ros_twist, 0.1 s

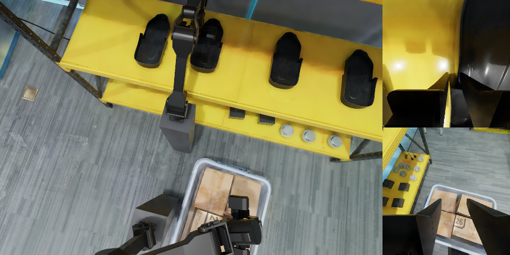R 346 -105 237, 62 13 -78, 20 -98 -1, 40. L -13 655 52, 0 -4 -100, 100 1 0, 15. Camera 127 -5 1003, -6 22 -97, 97 24 0

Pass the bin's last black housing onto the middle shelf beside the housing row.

right_twist: {linear: {x: 0.000, y: 0.000, z: 0.000}, angular: {x: 0.00, y: 0.00, z: 0.00}}
right_gripper: {position: 0.040}
left_twist: {linear: {x: 0.000, y: 0.000, z: -0.017}, angular: {x: 0.00, y: 0.00, z: 0.00}}
left_gripper: {position: 0.000}
